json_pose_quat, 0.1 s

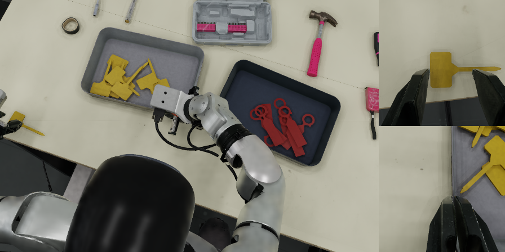R 305 85 37, 5 64 -77, 99 5 11, 3. L 178 416 44, 49 -9 -87, -15 -99 1, 45. Camera 15 -63 925, 29 9 -95, 30 -95 0
{"right": {"position": [0.305, 0.085, 0.037], "rotation": [0.209, -0.636, -0.692, -0.269], "gripper": 0.003}, "left": {"position": [0.178, 0.416, 0.044], "rotation": [0.025, 0.964, -0.074, 0.256], "gripper": 0.045}}

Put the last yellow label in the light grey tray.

{"right": {"gripper": 0.000}, "left": {"position": [0.167, 0.427, 0.041], "rotation": [0.020, 0.966, -0.066, 0.249], "gripper": 0.046}}
